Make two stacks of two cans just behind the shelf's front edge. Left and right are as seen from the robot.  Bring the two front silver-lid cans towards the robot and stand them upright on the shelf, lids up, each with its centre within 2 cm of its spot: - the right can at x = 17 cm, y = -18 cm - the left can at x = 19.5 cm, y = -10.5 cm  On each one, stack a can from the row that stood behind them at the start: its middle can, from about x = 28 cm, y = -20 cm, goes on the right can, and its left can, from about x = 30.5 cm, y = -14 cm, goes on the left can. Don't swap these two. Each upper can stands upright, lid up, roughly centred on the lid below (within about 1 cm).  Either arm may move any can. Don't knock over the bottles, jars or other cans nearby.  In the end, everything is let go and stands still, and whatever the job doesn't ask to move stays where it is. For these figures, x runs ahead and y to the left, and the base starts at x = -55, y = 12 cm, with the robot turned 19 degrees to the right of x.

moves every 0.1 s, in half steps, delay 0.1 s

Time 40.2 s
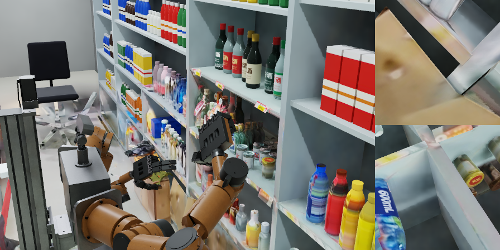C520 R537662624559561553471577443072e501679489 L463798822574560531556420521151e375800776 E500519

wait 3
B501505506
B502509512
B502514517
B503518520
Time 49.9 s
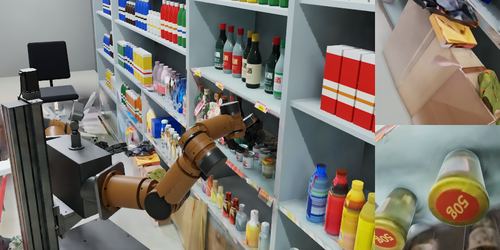C520 R573703713541590488432522430072e507649602 L380798880558560555545420540151e314800805 E470519

R498514501
R498512500
R500508500
R500508500
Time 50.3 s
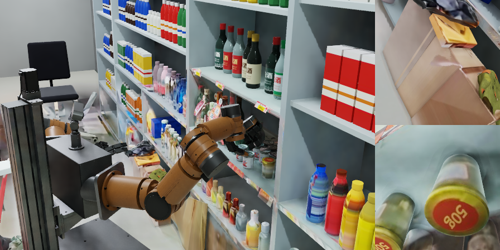C520 R573705713541590488432521430072e509650601 L380798880558560555545420540151e314800805 E470519

R500510500
R500508500
R498506500
R498506500
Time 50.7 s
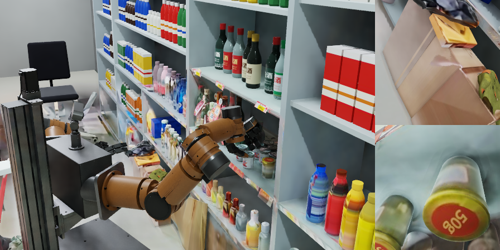C520 R573707713541590487432521430072e510651601 L380798880558560555545420540151e314800805 E470519

R500506502
R500504502
R500502500500500500461
R500502500500500500461
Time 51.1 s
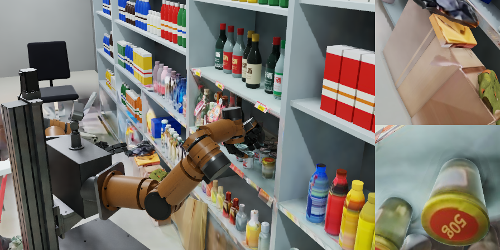C520 R573708713541590488432521430037e511651600 L380798880558560555545420540151e314800805 E470519

R500500500500500500494
hold
hold
hold
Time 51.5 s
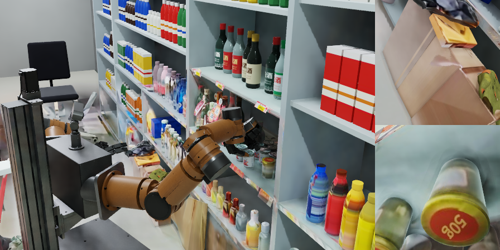C520 R573707713541590488432521430035e510651601 L380798880558560555545420540151e314800805 E470519

hold
R500490500
R500480500
R500488500
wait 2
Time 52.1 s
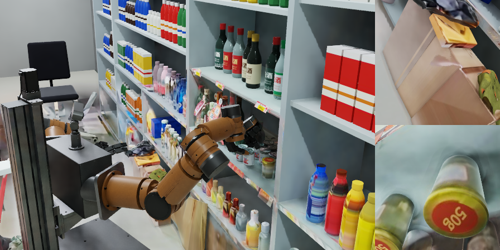C520 R573705713541590488432521430035e509650601 L380798880558560555545420540151e314800805 E470519

hold
R494500490
R488500481
R486500480
R486500482
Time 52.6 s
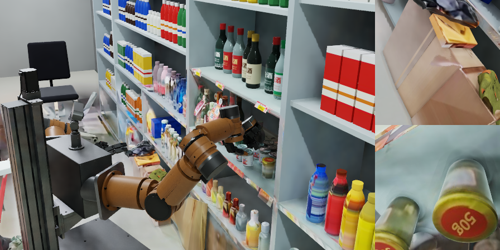C520 R570705710541590488432521430035e507651598 L380798880558560555545420540151e314800805 E470519

R490500489
R494506492
R492510490
R495506495
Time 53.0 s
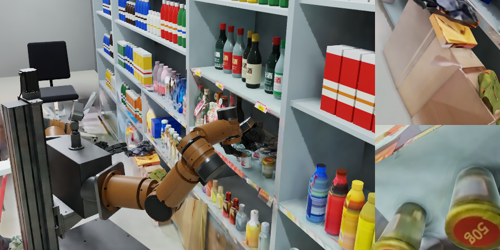C520 R568707708541590488432521430035e506652596 L380798880558560555545420540151e314800805 E470519

R498508500
R500512500
R500506500
R500502500500500500538
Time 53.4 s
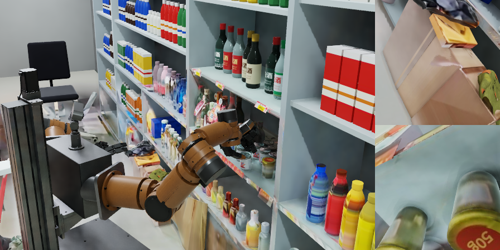C520 R569708708541590487432521430035e506652595 L380798880558560555545420540151e314800805 E470519

R500500500500500500538
R498500500500500500510
hold
hold
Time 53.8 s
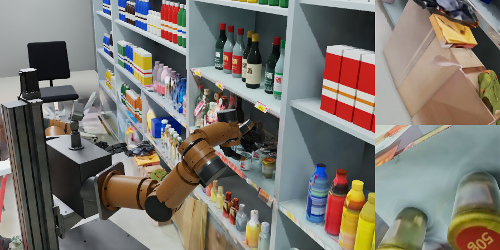C520 R568708708542590487432522430073e506652595 L380798880558560555545420540151e314800805 E470519

hold
R500492500
R500484500
R502480500
R502480500
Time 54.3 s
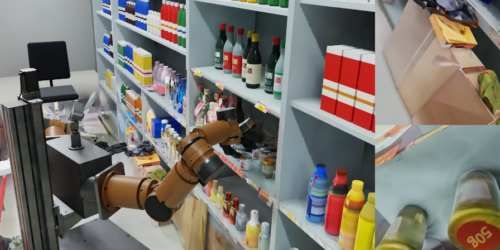C520 R568705708541590488432521430073e504651596 L380798880558560555545420540151e314800805 E470519

R500482498
R500480498
R500488500
hold
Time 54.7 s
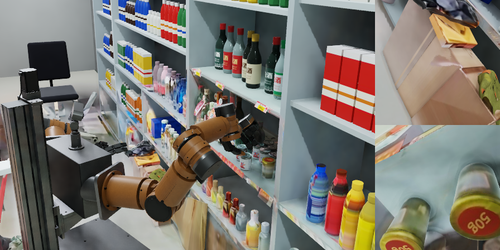C520 R568702708542590488432522430073e502650597 L380798880558560555545420540151e314800805 E470519

hold
hold
R501498502e499498504
R506492508502508500500e496494509
R512486517503516503500e491488519
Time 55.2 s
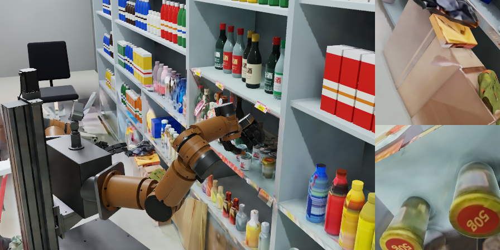C520 R570700709540591487429522433073e501648600 L380798880558560555545420540151e314800805 E470519

R512482526505518503500e487484530
R515480530508524502500e483482537
R514478534511528505500e482480543
R510480537511530505500e480480551
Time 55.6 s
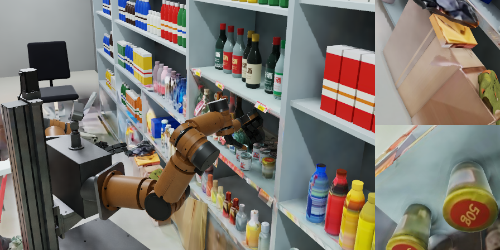C520 R573696716534593486416524451073e497645608 L380798880558560555545420540151e314800805 E470519

R507484539511532505500e478480557
R502488542513532505500e479482561
R497496540517532508500e476484566
R491504539513530505500e478488567
